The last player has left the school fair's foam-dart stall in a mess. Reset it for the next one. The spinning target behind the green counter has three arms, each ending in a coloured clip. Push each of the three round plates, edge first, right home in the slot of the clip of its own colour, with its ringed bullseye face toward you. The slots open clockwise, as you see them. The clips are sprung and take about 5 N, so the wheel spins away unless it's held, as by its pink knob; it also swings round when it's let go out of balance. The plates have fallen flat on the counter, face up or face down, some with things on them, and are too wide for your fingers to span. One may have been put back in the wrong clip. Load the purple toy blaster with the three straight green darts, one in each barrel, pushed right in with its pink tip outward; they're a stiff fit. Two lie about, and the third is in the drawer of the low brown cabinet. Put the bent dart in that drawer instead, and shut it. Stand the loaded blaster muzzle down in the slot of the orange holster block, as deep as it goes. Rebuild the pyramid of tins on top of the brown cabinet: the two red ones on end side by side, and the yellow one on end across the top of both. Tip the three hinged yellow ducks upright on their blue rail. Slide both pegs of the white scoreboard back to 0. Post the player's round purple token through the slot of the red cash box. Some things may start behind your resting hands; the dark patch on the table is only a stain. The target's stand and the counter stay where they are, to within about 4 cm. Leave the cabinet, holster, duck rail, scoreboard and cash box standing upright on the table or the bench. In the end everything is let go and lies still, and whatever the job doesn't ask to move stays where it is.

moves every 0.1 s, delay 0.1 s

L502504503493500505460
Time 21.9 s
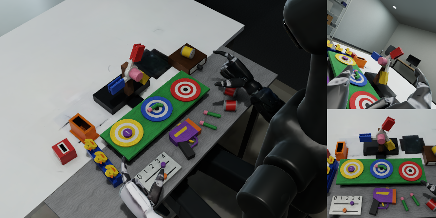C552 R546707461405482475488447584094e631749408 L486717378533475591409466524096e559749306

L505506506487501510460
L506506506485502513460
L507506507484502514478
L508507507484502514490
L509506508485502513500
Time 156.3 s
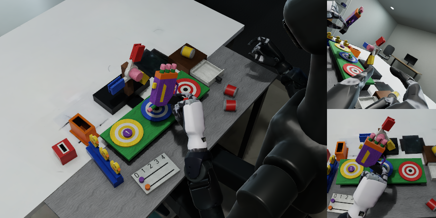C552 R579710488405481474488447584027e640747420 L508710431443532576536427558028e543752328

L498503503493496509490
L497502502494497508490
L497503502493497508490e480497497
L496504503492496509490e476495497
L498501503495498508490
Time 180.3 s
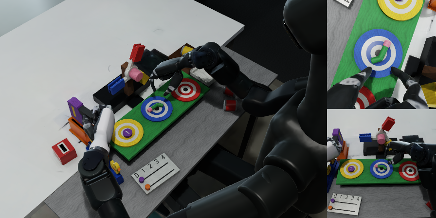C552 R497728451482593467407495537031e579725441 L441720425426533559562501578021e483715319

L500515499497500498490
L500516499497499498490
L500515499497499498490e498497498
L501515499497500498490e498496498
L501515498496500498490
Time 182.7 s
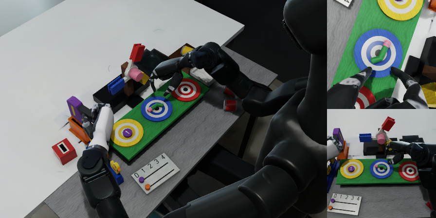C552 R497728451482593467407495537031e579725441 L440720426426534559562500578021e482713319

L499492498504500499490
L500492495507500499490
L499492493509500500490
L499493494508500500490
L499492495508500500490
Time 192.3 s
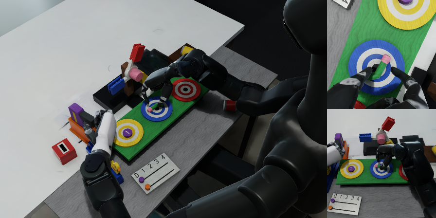C552 R491734444497596472406506532031e573721438 L442728425427539557562501578035e484715319

L514474484501496495500
Re498501495 L514482487501494489500
Re498501495 L513489490501492484500e498489483
R500500498 L511494492501491482500e496487486
R500501497 L510495492500492484500
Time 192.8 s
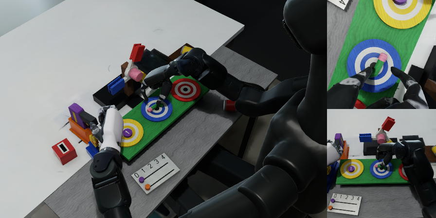C552 R490733445495596471406505534030e572721437 L448721420431553550552488584035e484713311

L510494494501492484505
L510495494501492483505
L509495495502491483500e496490494
L510495495502491483500e494486494
L510496494500492483500
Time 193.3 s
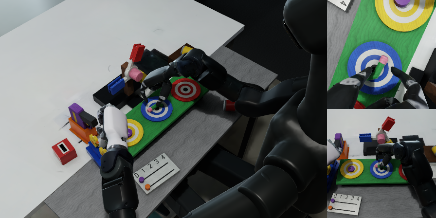C552 R490733444495596472406505533030e572721437 L453722417445572541532473591036e484712308

L509491496501492483500
L508490497502491483500
L508491496502491483500
L510492497502491483500e499499502
L510493497502491483500e499500503
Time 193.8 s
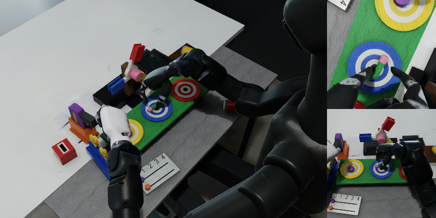C552 R490733444495596472406505533030e572721437 L457722413464587533508467594036e483711307

L510494496502491483500
L510492497502491482500
L510492497502491482500
L509493497502491483500
L510492497503491483500
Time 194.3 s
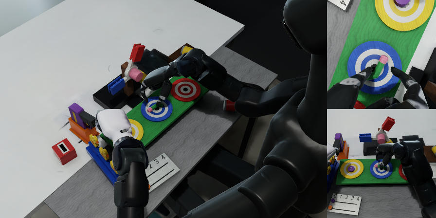C552 R490733444495596472406505533030e572721437 L461723410488595530481468593036e484713310

L510492497502491482500e507516515
L509492498502492483500e509519518
L509492500504493485500
L507495499503494488500
L507496497501495488500e508513514
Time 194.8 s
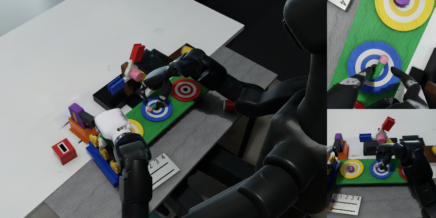C552 R490733444495596472406505533030e572721437 L466721409510594532460474588036e486718315

L508496497501494487500e508515517
L508494499503494487500
L505495500502497493500
L501496500
L501497500
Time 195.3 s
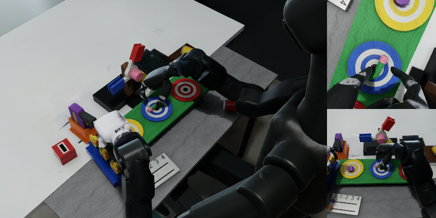C552 R490733444495596472406505533030e572721437 L468721407523591534449481584036e489722320

L501497501
L501497501
L501497501
L501497500
L500498500
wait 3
R500509498500501500500
R499518497500503500500
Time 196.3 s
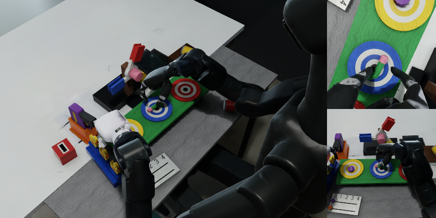C552 R490734444495596472406505533030e572721436 L469721407524591535449481584036e489722320

R500523496
R501523495
R501514497499500499471
R501507498500500499471
R499501498500500500493
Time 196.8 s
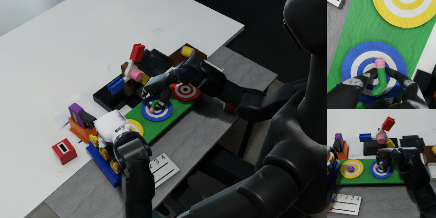C552 R490741444495596471407506536013e573724434 L469721407524591535449481584036e489722320

R499501499500500501493
R499501499500500500493
R500492499501500501493
R500483499502500502493
R499474500506500507493
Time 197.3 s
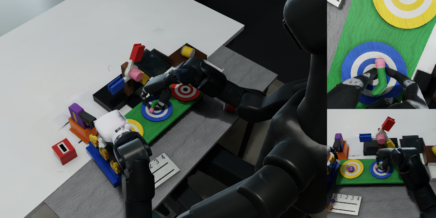C552 R490740443495596472407506536013e573724434 L469721407524591535449481584036e489722320

R499470501509500511493
R500480500506500508493
R502495501502501502493e501503494
R501501502e499502495
hold
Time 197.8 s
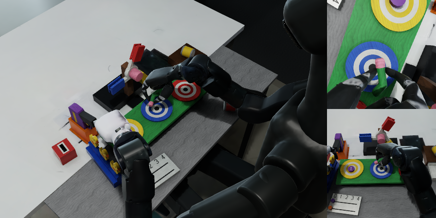C552 R490732443486597481407494536013e574725433 L469721407524591535449481584036e489722320

R500500498
hold
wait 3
R510501511499499500493
R520503521499498499493
R526504531499499498493
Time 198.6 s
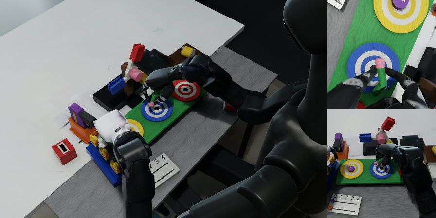C552 R491732443487597479406494533013e575725434 L469721407524591535449481584037e489722320

R529505535500499498493 Le505507507
R529505535500499498493 Le506508508
R529505534500500498493
R529506535500500498493 L500508503499501494500
R530505535500499498493e530497534 L499514506498502489500
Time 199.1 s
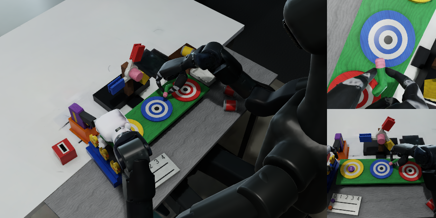C552 R502733455489597477405497530013e582727442 L469720408524590535450481584037e490724322

R530505534500499497493e532495536 L498516507498503487500
R532505540501501497493 L498515508499503487500
R532505542 L497515509499503487500
R530506536501501498493e535491531 L498515509499503488500
R530507533e537488532 L498515509499503488500
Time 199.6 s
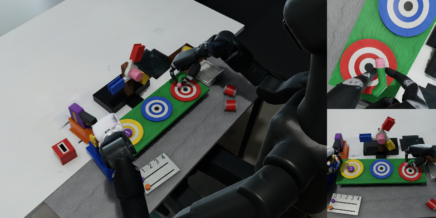C552 R515735468493596474403500526013e595725455 L470729410546584529452496587037e490724325

R533505541501501498493 L498515510499503487500
R533504543 L498515509499503487500e494494505
R532507537501501498493 L499508506500502492500e493492499
R531507533500500498493e534483524 L498503501
R530507531e534480525 L498499500
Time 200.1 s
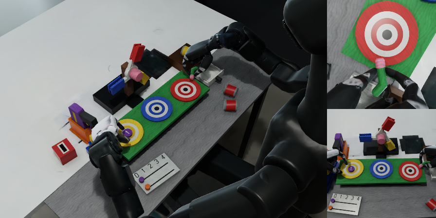C552 R527737480495596474403502524013e607722465 L471735414562574526456505589037e489723327

R534506539501502497493
R534506540501502497493
R530508533500500498493 Le496495496
R519504521e519483514 Le495494495
R511510513e516486511
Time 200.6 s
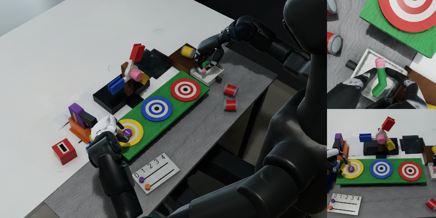C552 R540742493499596472402505521013e619715473 L470735414562574526456505590037e488722326

R509512512501501499493
R507512511
R504508507
R501507503
R500508502e503495503
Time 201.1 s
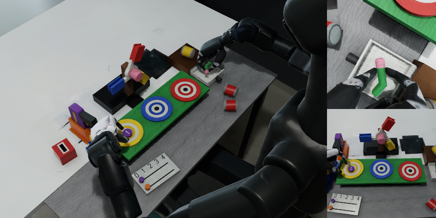C552 R542747496499596471402505521013e623713475 L470735414562574526456505590037e487721326

R501509501e504494504
R502502504
R501499507 Le497496496
R500503504 Le497495496
R499505503
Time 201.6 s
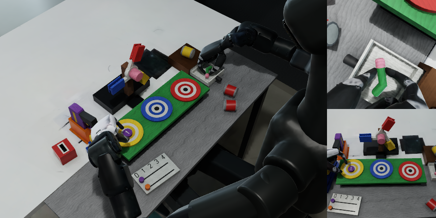C552 R543752496500596471402506521013e624712475 L470735414562574526456505590037e487721325

R499505501e501495503
R499503501e501494504
R500498504
R500497505
R499497504
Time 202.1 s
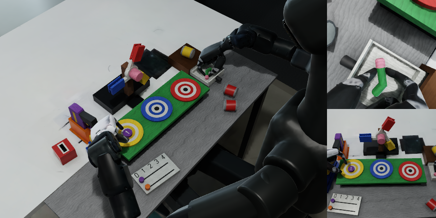C552 R543754496500596471402506520013e624711476 L470735414562574526456505590037e486720325

R499497503
R499497503
R499498502
R499498501
hold
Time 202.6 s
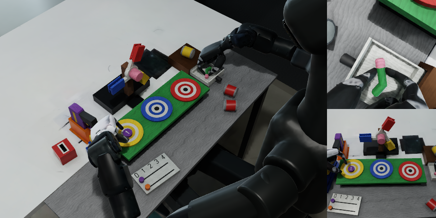C552 R543753496499596472402505521012e624711476 L470735414562574526456505590037e486720324

hold
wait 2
R500500500500500500519
R500500500500500499519
R500500500500500499511
hold
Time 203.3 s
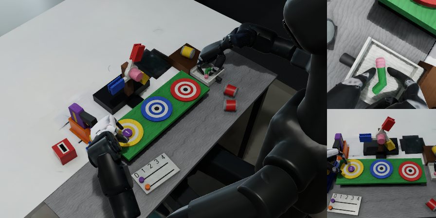C552 R543753497499596472402505521019e624711476 L470735414562574526456505590037e486720324

hold
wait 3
R501485500501499500500
R502470500501498501500
R503469499508492503500
R506475501514488504500
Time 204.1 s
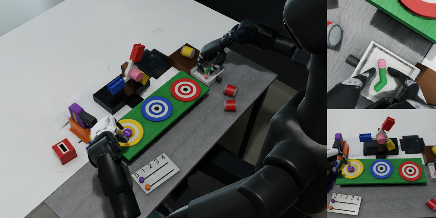C552 R543747495500596473402505519019e625709477 L470735414562574526456505590037e486720324

R509485499516486504500
R511491498515486504500e522484507
R512497496515486503500e523483507
R514496500515487504500
R512494502516487505509
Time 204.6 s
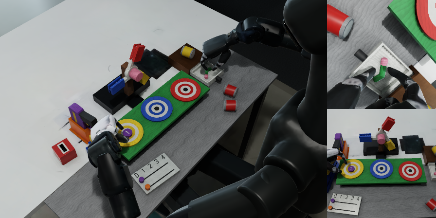C552 R546742493496600496400496495019e633703480 L470735414562574526456505590037e486720324

R512499497515486504509e521470510
R514501497515486502506e519465511
R512491505517487504500
R507485508517487507500
R509495500516486505500e512478504
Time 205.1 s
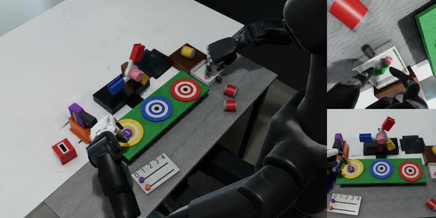C552 R551743491486597519405492470025e641693483 L470735414562574526456505590037e486720324

R511501498515486503500
R509498499515486505500
R508500498515486505500
R511508494514486503500e508488501
R512513492513486503500e506487502
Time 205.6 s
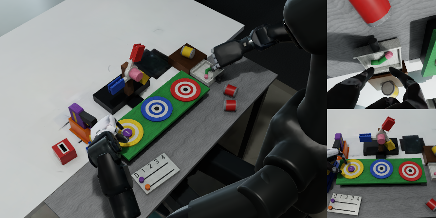C552 R553743491472588538415495448025e645688484 L470735414562574526456505590037e486720324

R509507498514486504500
R501503503511490506500
R502515500507493502500
R502522500503497500500e492502502
R501523498e489502502
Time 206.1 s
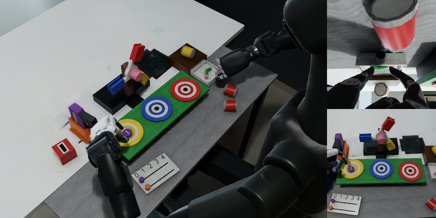C552 R558752490459578548428504431025e647686484 L470735414562574526456505590037e486720324

R492508504
R484495508501499503500
R487497507
R489499505
R490500505e485493505
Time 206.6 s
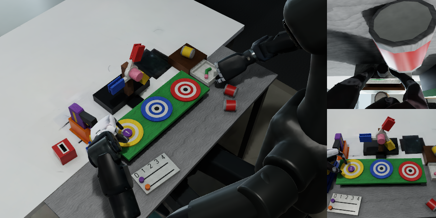C552 R557756492459578548428505431025e642687485 L470735414562574526456505590037e486720324

R490500505e484491505
R485493509
R482489510501500503500
R486495507
R488498506
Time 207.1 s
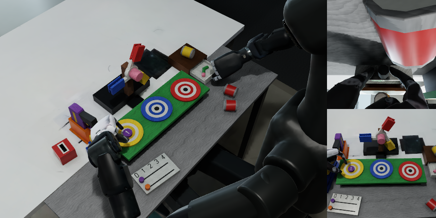C552 R553757495460578548428505431025e637685486 L470735414562574526456505590037e486720324

R489499505e484494503
R489499505e483493503
R485494508
R483491508
R486496506
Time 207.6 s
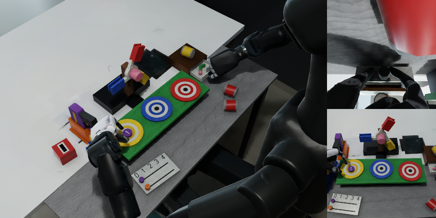C552 R550757499460578548428505431025e632683487 L470735414562574526456505590037e486720324

R488498505
R488499505e484495502
R489499505e483494502
R486495506
R484492506
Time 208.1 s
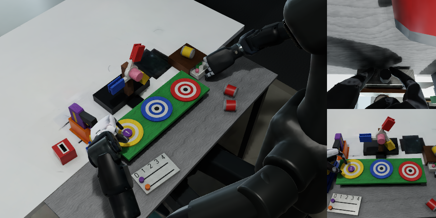C552 R547758502461579548428506431025e626683487 L470735414562574526456505590037e486720324

R488497504
R490499503
R491500503e485496500
R490499503e484495500
R487495505
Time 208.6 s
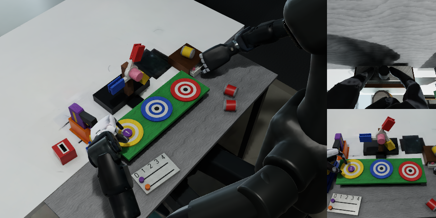C552 R544757505460579548428505431025e621682487 L470735414562574526456505590037e486720324

R485493504
R490497503
R491499502
R492500502
R492500502e486496499
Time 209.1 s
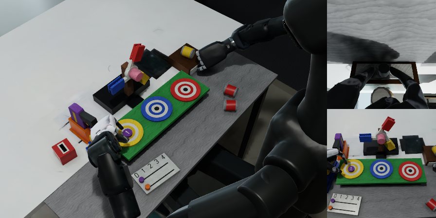C552 R540756508459577549428505431025e617682487 L470735414562574526456505590037e486720324

R494500500e489495500
R492495499
R493494499
R497498499
R497498499
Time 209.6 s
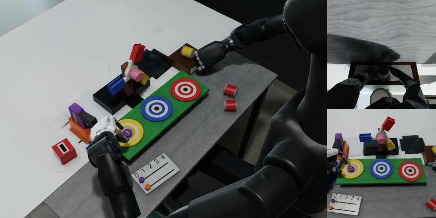C552 R540757508460578548428505431025e614681487 L470735414562574526456505590037e486720325

R497498498
R497498499
R498499499
R498499498
R498499499
R498499499
R498499499
R498499499
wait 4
L503506513
L506513526
L508512525
L507512514
L502514505
L499517501
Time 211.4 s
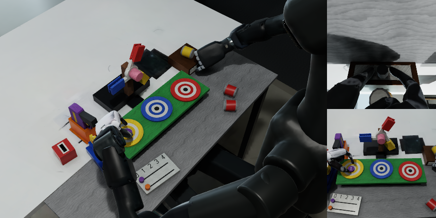C552 R539757508460578548428505431025e614681487 L472739422562574526456505590037e488722330

L500519499
L502514499499500500476e509510502
L502508499499500500476e507507503
L503503500500500499489
L502504499
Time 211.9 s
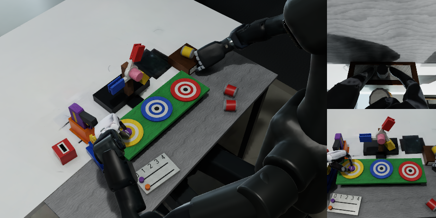C552 R539757508460578548428505431025e614681487 L470743422561575527455504589018e489724331

L502504499
L502503499
L502503499
L501494499
L501486499
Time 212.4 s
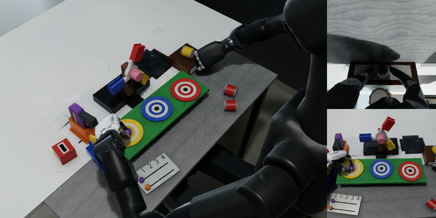C552 R539757508460578548428505431025e614681487 L471743422561574527455504589018e490725331

L500472500
L499460502
L497467503
L496482503
L498493501
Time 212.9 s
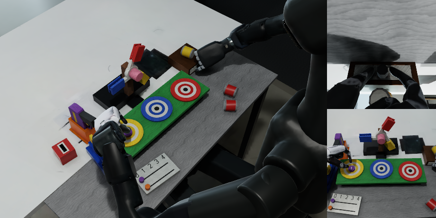C552 R539757508460578548428505431025e614681487 L472734422561575526455505589018e487721332

L499497500
L499498500
L499498500
L499498500
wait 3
L500507501500500500527
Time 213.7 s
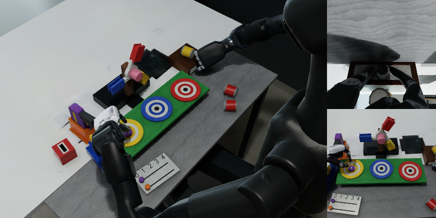C552 R539757508460578548428505431025e614681487 L472733422561574527456505589018e486720332

L499516502500500500527
L500521502500500500516
L502522500499500499505
L502516500
L501513500
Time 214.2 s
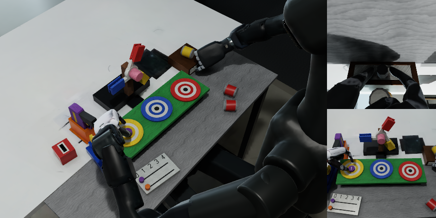C552 R539757508460578548428505431025e614681487 L471738422562574526455505589036e488722332

L501512500
L502513500
L502510500
L501509500
L501509500
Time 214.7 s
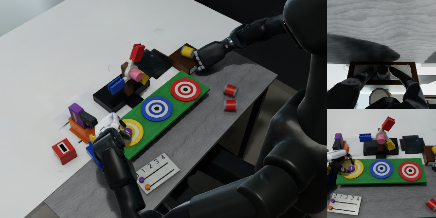C552 R539757508460578548428505431025e614681487 L471742422562574526455505589036e489724331

L501510500
L502511500
L501508500e507507502
L501505500e506506503
L502503500
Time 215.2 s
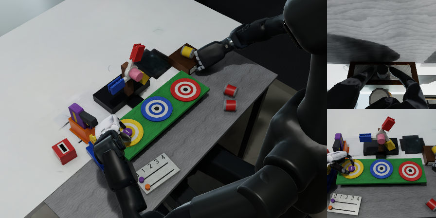C552 R539757508460578548428505431025e614681487 L471745422561575527455505589036e490725331

L502503500
L501503499
L501503499
L501502500
L501502500
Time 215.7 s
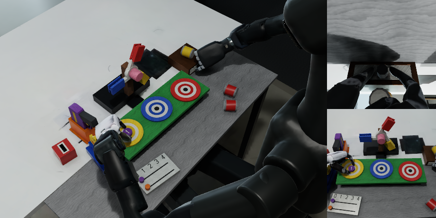C552 R539757508460578548428505431025e614681487 L471745422561574527455504589036e491726332

L501502499
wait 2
L501504500
L501506500
L500506500
L500506499
L501506499
L501506499
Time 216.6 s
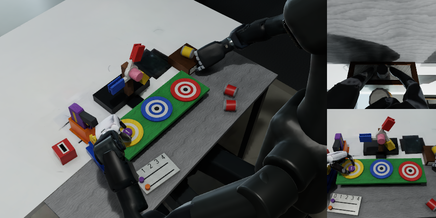C552 R539757508460578548428505431026e614681487 L471745422561575527456504590036e491726332

L501506499
L501506499
L501506499
L501506499
L501506499
L501506499
L501506499
L501506499
L501506499
L501504499
L501501499
L501501499499499500477
L501502500499499500477
L501502500500500500489
L500501500500500500492
L500501500500500499492
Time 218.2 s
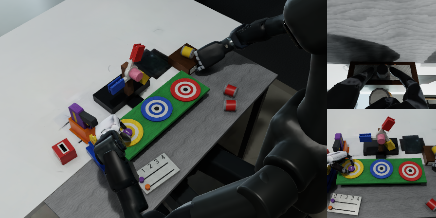C552 R539757508460578548428505431026e614681487 L471745422561575527455504589030e491726332

L500501500500500499492
L500495500
L500488500
L500471500
L500454501
L497459503502501503490
L495474504503500503490
L497489502
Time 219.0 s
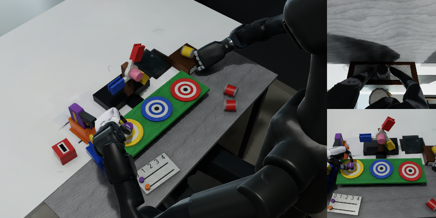C552 R539757508460578548428505431026e614681487 L472735422562574526455506589030e488722334

L498494501
L499494501
L499494501
L499496500
L498496500
L499497500
hold
